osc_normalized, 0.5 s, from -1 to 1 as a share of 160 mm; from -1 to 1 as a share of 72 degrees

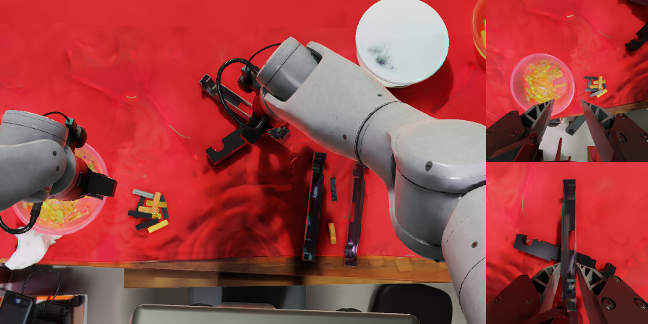R 371 -10 49, 3 15 -99, 81 -59 -7, 21. L 224 275 128, 0 0 -100, -19 -98 0, 44. Camera 98 14 1086, 19 1 -98, 4 -100 0

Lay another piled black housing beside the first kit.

[-0.004, 0.001, 0.092, 0.000, 0.000, 0.001, 1.00, 0.000, 0.000, 0.000, 0.000, 0.000, 0.000, -0.07]
